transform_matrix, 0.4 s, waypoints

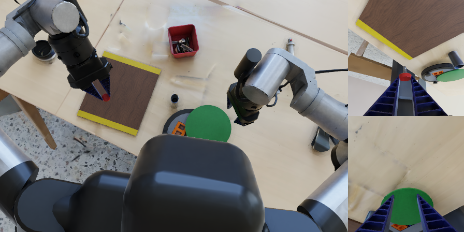R 320 -156 85, -5 2 -100, -86 -51 3, 46. L 309 239 141, -37 -29 -88, 62 -79 0, 23. Camera 92 -1 983, 21 3 -98, 14 -99 0
right matrix: 0.511 -0.858 -0.053 0.320 -0.858 -0.513 0.025 -0.156 -0.048 0.033 -0.998 0.085; gripper: 0.046
left matrix: 0.695 0.617 -0.368 0.309 0.543 -0.787 -0.293 0.239 -0.470 0.003 -0.883 0.141; gripper: 0.023

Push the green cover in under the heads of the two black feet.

right matrix: 0.579 -0.815 0.001 0.321 -0.815 -0.579 0.004 -0.153 -0.002 -0.003 -1.000 0.085
left gripper: 0.000
